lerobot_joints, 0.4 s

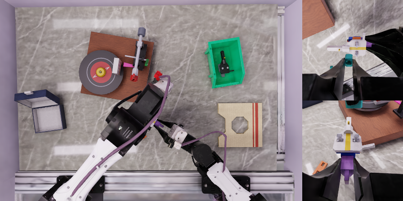R joints 38 96 20 68 -21 -1, 270 -16 98, 51 85 -12, 86 -51 -2, 20. L joints -40 119 122 -78 4 -9, 311 24 182, 16 -22 -96, -52 -84 11, 13. Camera 359 1 856, 0 1 -100, 0 -100 -1
{"right_j1.pos": 37.7, "right_j2.pos": 95.8, "right_j3.pos": 20.1, "right_j4.pos": 67.8, "right_j5.pos": -20.7, "right_j6.pos": -1.4, "right_grip.pos": 23, "left_j1.pos": -39.6, "left_j2.pos": 119.0, "left_j3.pos": 122.1, "left_j4.pos": -78.4, "left_j5.pos": 4.3, "left_j6.pos": -9.2, "left_grip.pos": 15}

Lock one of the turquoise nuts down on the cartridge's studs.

{"right_j1.pos": 37.7, "right_j2.pos": 95.8, "right_j3.pos": 20.1, "right_j4.pos": 67.8, "right_j5.pos": -20.7, "right_j6.pos": -1.4, "right_grip.pos": 0, "left_j1.pos": -40.9, "left_j2.pos": 123.7, "left_j3.pos": 127.1, "left_j4.pos": -81.1, "left_j5.pos": 5.3, "left_j6.pos": -11.3, "left_grip.pos": 0}
